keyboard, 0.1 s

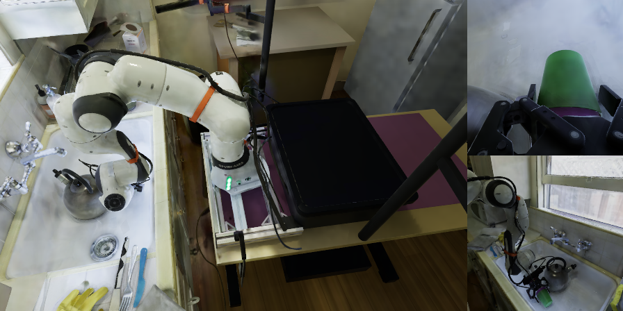R -493 1025 719, -25 66 71, 95 32 4, 86. Camera 1058, 0 76 65, 100 0 0

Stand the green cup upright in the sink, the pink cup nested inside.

> a1 x41
